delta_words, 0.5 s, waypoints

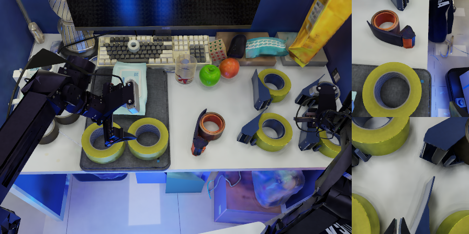R 476 755 472, -4 77 64, 100 0 5, 0. L -76 633 360, 72 69 8, 12 0 -99, 87. Camera 858, 5 86 51, 100 -6 0

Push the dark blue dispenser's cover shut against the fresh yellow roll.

R left 5 down 57 away 29 ccw 3 L right 0 tipaway 0 open 1
